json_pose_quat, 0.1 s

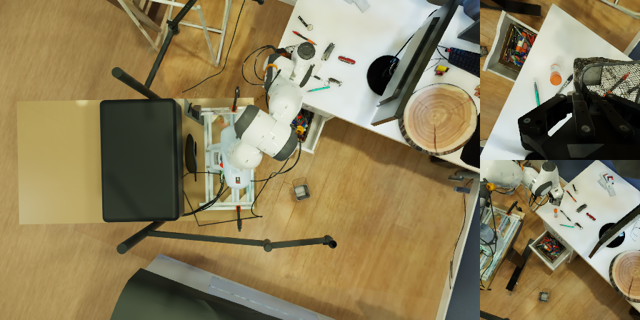R 287 416 189, 3 8 -100, -13 99 7, 6. Camera 49 -12 1982, -2 0 -100, 100 -3 -2
{"arm": {"position": [0.287, 0.416, 0.189], "rotation": [0.015, -0.063, 0.997, 0.037], "gripper": 0.006}}

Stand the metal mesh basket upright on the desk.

{"arm": {"position": [0.287, 0.465, 0.141], "rotation": [-0.004, -0.062, 0.997, 0.050], "gripper": 0.000}}
